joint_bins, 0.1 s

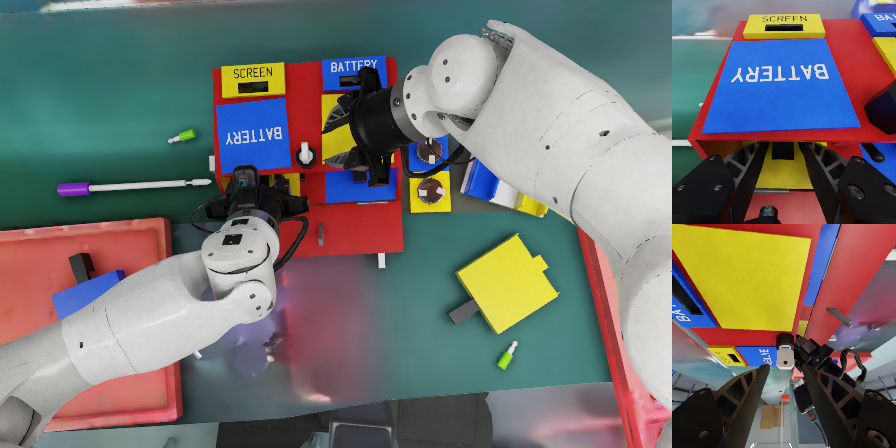R joints 24 -84 -67 -71 -78 14 -46, 474 50 183, -6 66 -75, -100 -9 0, 41. L joints 41 -40 -8 -111 -102 10 66, 447 157 59, 61 3 -79, 6 -100 0, 36. Camera 301 -1 868, 9 5 -99, 0 -100 -5

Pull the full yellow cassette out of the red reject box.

128 128 128 128 128 128 128 129 128 128 128 128 128 128 128 20
